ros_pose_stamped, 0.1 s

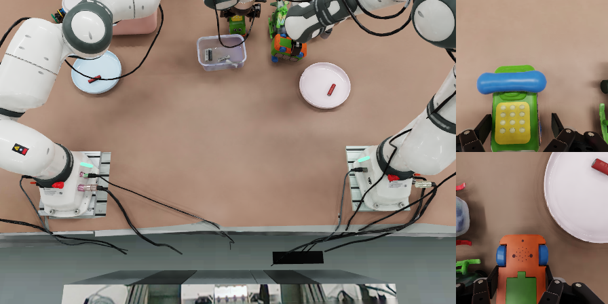R 442 -262 61, 0 -3 -100, -99 12 0, 61. L 580 -65 51, 30 4 -95, -1 -100 -4, 83. Camera -242 -14 1030, 28 0 -96, -2 -100 -1
right_pose: {position: {x: 0.4424, y: -0.2619, z: 0.0613}, orientation: {x: 0.664, y: -0.747, z: 0.009, w: 0.009}}
right_gripper: {position: 0.0613}
left_pose: {position: {x: 0.5797, y: -0.0651, z: 0.0514}, orientation: {x: -0.988, y: 0.011, z: -0.152, w: 0.020}}
left_gripper: {position: 0.0826}

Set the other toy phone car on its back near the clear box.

right_pose: {position: {x: 0.4394, y: -0.2602, z: 0.0583}, orientation: {x: 0.664, y: -0.748, z: 0.001, w: 0.004}}
right_gripper: {position: 0.0216}
left_pose: {position: {x: 0.5634, y: -0.0632, z: 0.0984}, orientation: {x: -0.988, y: 0.013, z: -0.153, w: 0.022}}
left_gripper: {position: 0.0820}
